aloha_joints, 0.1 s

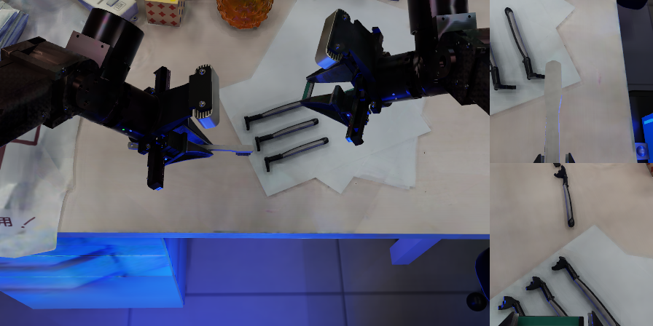R joints 7 100 73 -33 -45 -53, 387 -128 131, 23 75 -62, 96 -29 0, 37. L joints -26 103 73 -33 41 54, 317 20 101, -1 -73 -69, -100 0 2, 10. Camera -1 -1 697, 44 -5 -89, -1 -100 5
[-0.446, 1.799, 1.274, -0.583, 0.710, 0.940, 0.11, 0.125, 1.745, 1.273, -0.570, -0.793, -0.919, 0.42]

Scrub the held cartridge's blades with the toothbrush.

[-0.467, 1.681, 0.946, -0.192, 0.755, 0.818, 0.00, 0.094, 1.751, 1.143, -0.239, -0.599, -0.600, 0.00]
